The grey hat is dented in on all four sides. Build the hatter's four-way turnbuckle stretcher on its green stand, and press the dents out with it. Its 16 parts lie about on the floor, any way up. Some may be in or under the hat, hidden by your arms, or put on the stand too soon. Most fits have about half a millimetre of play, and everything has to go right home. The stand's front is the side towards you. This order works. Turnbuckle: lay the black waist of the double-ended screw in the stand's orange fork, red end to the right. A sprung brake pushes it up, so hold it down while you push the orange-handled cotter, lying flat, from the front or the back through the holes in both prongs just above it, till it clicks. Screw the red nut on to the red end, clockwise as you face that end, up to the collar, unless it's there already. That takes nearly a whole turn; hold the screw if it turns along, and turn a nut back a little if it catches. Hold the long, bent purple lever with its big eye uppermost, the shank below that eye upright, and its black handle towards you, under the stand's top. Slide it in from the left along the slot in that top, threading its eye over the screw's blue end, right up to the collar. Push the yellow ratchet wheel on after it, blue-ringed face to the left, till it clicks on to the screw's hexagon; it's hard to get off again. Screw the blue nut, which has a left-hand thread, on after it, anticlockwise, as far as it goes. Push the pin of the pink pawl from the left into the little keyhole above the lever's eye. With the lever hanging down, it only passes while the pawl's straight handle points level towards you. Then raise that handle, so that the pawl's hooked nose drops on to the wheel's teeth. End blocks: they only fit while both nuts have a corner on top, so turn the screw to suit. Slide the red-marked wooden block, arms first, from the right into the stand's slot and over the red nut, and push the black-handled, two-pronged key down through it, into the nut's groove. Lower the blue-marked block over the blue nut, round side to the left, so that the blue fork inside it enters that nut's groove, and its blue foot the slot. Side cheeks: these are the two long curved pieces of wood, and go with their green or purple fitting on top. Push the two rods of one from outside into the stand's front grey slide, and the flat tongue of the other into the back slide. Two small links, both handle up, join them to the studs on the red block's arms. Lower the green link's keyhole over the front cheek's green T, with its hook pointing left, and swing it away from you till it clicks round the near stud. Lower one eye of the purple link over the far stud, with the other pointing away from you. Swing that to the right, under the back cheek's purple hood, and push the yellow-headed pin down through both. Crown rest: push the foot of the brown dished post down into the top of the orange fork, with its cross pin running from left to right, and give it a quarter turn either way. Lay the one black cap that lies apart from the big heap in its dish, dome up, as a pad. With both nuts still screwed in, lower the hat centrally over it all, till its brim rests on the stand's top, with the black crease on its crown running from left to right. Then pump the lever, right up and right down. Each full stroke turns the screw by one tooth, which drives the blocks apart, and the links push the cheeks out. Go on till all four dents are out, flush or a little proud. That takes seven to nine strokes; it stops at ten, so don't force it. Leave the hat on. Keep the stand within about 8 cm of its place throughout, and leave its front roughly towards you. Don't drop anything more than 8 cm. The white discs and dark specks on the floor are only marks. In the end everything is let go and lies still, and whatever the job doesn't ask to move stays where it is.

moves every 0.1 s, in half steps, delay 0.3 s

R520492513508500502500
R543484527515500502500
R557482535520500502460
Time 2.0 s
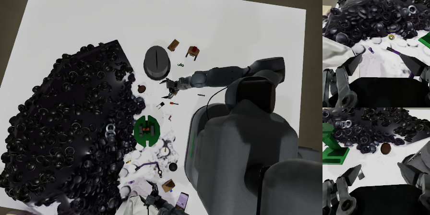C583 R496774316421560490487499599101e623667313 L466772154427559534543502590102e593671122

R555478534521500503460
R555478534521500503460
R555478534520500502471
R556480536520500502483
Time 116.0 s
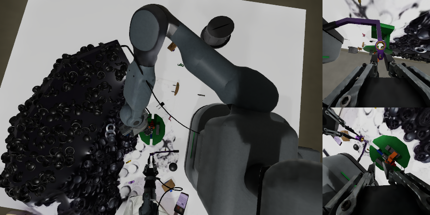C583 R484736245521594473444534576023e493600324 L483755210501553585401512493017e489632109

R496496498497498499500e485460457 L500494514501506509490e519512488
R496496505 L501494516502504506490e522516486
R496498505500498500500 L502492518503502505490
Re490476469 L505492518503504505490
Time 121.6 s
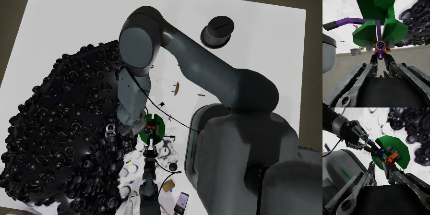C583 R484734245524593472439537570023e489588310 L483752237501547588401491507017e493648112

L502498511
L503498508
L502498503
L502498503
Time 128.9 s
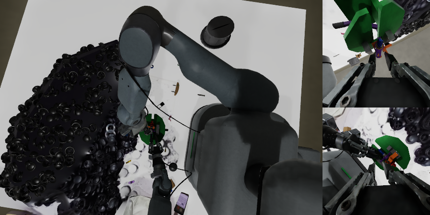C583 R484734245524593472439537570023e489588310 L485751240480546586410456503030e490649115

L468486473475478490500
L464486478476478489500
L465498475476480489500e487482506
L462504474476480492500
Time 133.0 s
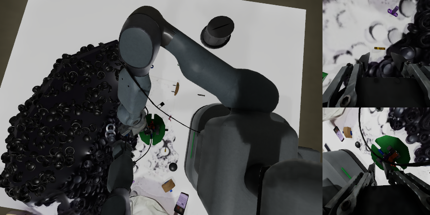C583 R484734245524593472439537570023e489588310 L439784193490593465418473449060e463636173

L524492489526514512500
L523494488525512510500
L523494488525512510500
L518494487524512511500
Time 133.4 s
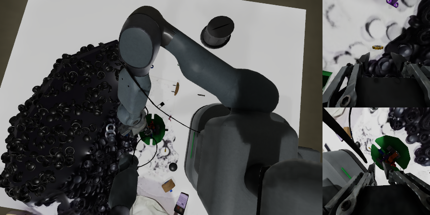C583 R484734245524593472439537570023e489588310 L439783190477596484417472452060e463631159

L519498488515506505500
L513504494508504502500
L501508502510506505500
L503514493510504505500
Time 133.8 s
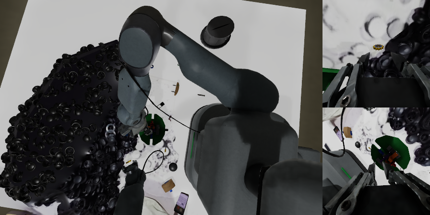C583 R484734245524593472439537570023e489588310 L441782189468595502415473455060e465628148

L504512488507502503500
L501506494
hold
hold
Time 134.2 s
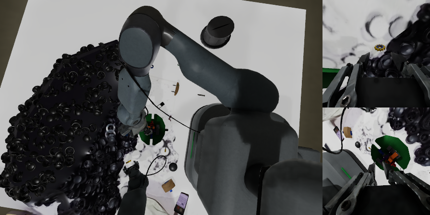C583 R484734245524593472439537570023e489588310 L442783188466593511414473456060e466630144

hold
hold
L494514502498500501489
L489528502498500501489
L492522503498500501492
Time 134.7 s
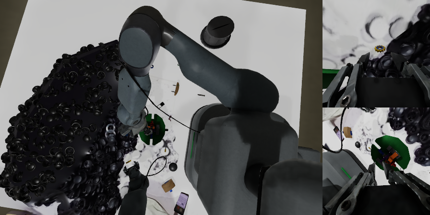C583 R484734245524593472439537570023e489588310 L443784188465593511414473456060e466630144

L491518501
L490518504
L492518503
L492514503
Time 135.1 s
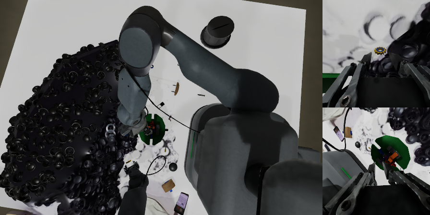C583 R484734245524593472439537570023e489588310 L441788188465593510414472457050e466634146

L493514504
L493514504
L495512503
L494510502
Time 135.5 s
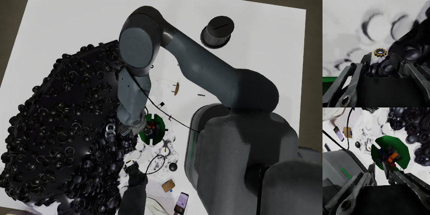C583 R484734245524593472439537570023e489588310 L440791188465593510414472457050e467636147

L497506502500498500460
L497502502500498500460
L499500503500500500461
L501500502500500500461
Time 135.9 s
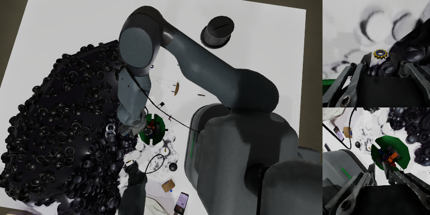C583 R484734245524593472439537570023e489588310 L439794188465593510414472457045e467638148

L501500502500500500461
hold
hold
hold
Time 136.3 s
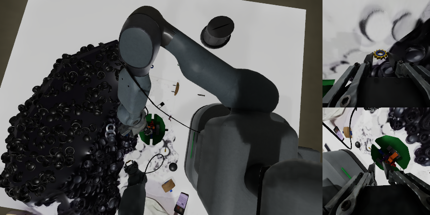C583 R484734245524593472439537570023e489588311 L439794188465593510414472457040e467638148

hold
R500502504496498500500 L502470503
R499504510491496501500 L505440504
R499506510 L502452503
R498506508496500500500e499498498 L523466518501508494490
R498506508491498501500e501498502 L544464529502514492490
R497506514 L528472522502510496490
R494506513494500502500 L531478523501510494490
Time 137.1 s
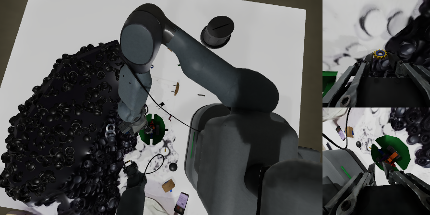C583 R484735246524592468438540567023e490589313 L439786190465593510414472458040e466632146

R498506511492498503500 L542474528502514492490
R498508515491500501500 L547468541505518492490
R499506513489498502500 L549468540503516493490
R498508515489498502500 L551468539502516492490
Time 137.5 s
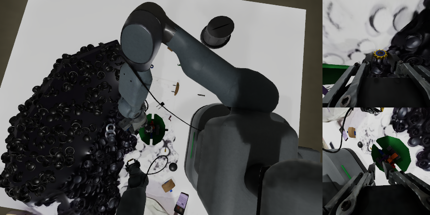C583 R484736247524590464436543564023e490590314 L446780195470594514409476465040e465627147

R500508514491500501500 L550466542504518491490e498476501
R498510515491500501500e505510511 L549468540502518492490e499478498
R498508515491498501500 L547468541503516493490
R498508515492498503500 L548466546505516492490
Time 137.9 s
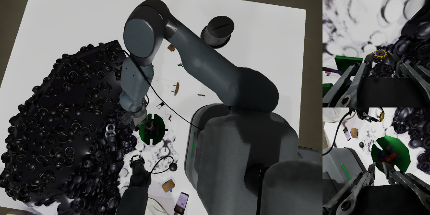C583 R484737250523587457434546559023e492592318 L456774203477595519405482475040e464621148

R497508514490498504500 L548466543504516491490
R500508514489498502500 L548464543505518492490
R499510517491500501500 L548466543503518493490
R496510517491498501500 L548466543502518492490
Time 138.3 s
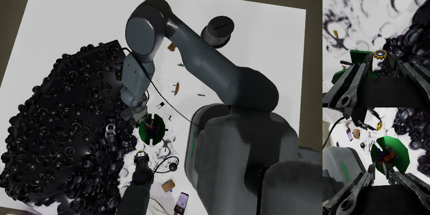C583 R484738252523585452433549555023e493594321 L465768211485596523402488486040e463617149

R498508515491498501500 L546466542505516492490
R496506512 L525478524502510496490
R499506510496500500500 L523484521501508497490
R500504507494498502500 L524484530502508496490
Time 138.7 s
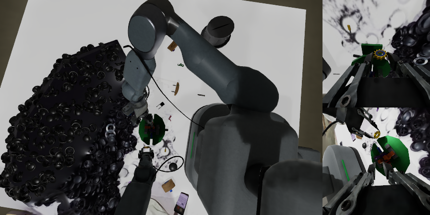C583 R484739254523581446431553550023e494597324 L475761219494596526400494499040e462613153

R499506510 L526482538504508495490
R498504508496500500500 L527480542506508494490
R497504507e509512514 L522482545507504496490e501508497
R498506508 L512486545506502498490e500514493
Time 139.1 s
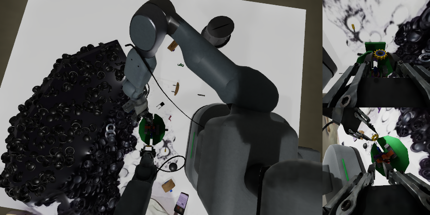C583 R484740255523579443430554547023e495599326 L478760221497597525400495504040e462611156

R497502502498500501500 L507490541507502500490
R497500502 L506490539507502500490
R498502504496500500500 L502500515
R498502504 L501500513
